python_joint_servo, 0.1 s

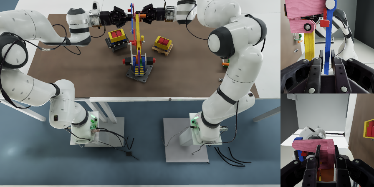R joints 16 19 3 -107 101 105 -41, 569 40 288, -3 100 2, 4 2 -100, 27. L joints -88 -24 66 -134 -87 119 38, 476 80 345, 4 -100 1, -3 1 100, 17. Camera -294 6 982, 42 2 -91, 1 -100 -2
right.servo_j([0.280, 0.325, 0.051, -1.873, 1.768, 1.829, -0.723])
right.gripper.move(0.027)
left.servo_j([-1.535, -0.410, 1.151, -2.336, -1.515, 2.078, 0.662])
left.gripper.move(0.017)

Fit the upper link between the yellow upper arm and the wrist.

right.gripper.move(0.000)
left.servo_j([-1.552, -0.395, 1.184, -2.322, -1.527, 2.058, 0.685])
